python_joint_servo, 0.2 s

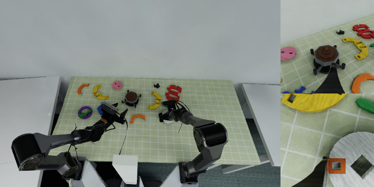R joints 16 95 -39 -5 15 7, 317 -216 27, 39 8 -92, 22 -98 1, 89. L joints -49 76 -25 -33 -33 23, 284 69 173, 81 -49 -34, -52 -85 -1, 61. Camera -128 -32 944, 55 0 -83, 3 -100 2
right.servo_j([0.286, 1.661, -0.678, -0.089, 0.256, 0.124])
right.gripper.move(0.089)
left.servo_j([-0.858, 1.332, -0.430, -0.572, -0.571, 0.408])
left.gripper.move(0.061)

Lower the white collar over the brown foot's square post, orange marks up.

right.servo_j([0.372, 1.625, -0.833, -0.080, 0.414, 0.140])
right.gripper.move(0.049)
left.gripper.move(0.060)
